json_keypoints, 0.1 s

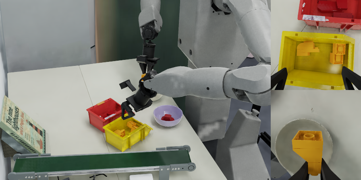R 271 -138 114, 17 27 -95, 79 -62 -4, 16. L 443 187 136, 35 -35 -87, -82 -56 -10, 82. Camera 797 1475 1054, -24 -82 -52, -96 28 0
{"right": {"points": [250.6, -170.3, 228.0, 257.1, -126.5, 115.0, 285.3, -148.7, 113.7]}, "left": {"points": [401.3, 229.0, 240.6, 401.5, 157.9, 131.4, 484.9, 215.1, 141.5]}}

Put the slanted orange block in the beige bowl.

{"right": {"points": [240.2, -165.6, 196.3, 251.7, -136.5, 80.0, 267.4, -148.8, 80.2]}, "left": {"points": [415.1, 218.6, 227.4, 414.1, 159.8, 111.0, 495.5, 219.8, 124.8]}}
